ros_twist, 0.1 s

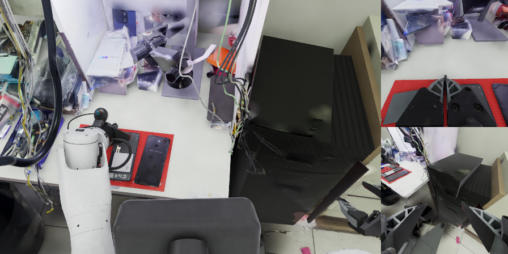R 259 -398 169, 74 33 -58, 40 -92 0, 82. L 536 214 26, 71 -10 -70, -14 -99 0, 0. Camera -3 1 872, 53 -3 -85, -2 -100 2

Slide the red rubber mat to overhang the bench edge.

right_twist: {linear: {x: 0.000, y: 0.000, z: 0.000}, angular: {x: 0.00, y: 0.00, z: 0.00}}
right_gripper: {position: 0.082}
left_twist: {linear: {x: 0.031, y: -0.014, z: 0.000}, angular: {x: 0.02, y: 0.17, z: 0.02}}
left_gripper: {position: 0.000}
